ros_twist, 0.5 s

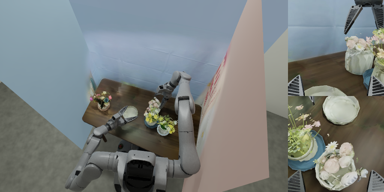R 572 -80 137, -14 35 -93, 92 38 1, 119. L 472 132 91, 74 -63 -26, -65 -76 0, 119. Camera -145 -8 1384, 52 4 -85, 11 -99 2

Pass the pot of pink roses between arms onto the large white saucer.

right_twist: {linear: {x: -0.007, y: 0.018, z: -0.049}, angular: {x: 0.00, y: 0.00, z: 0.00}}
right_gripper: {position: 0.118}
left_twist: {linear: {x: 0.000, y: 0.000, z: 0.000}, angular: {x: 0.00, y: 0.00, z: 0.00}}
left_gripper: {position: 0.120}
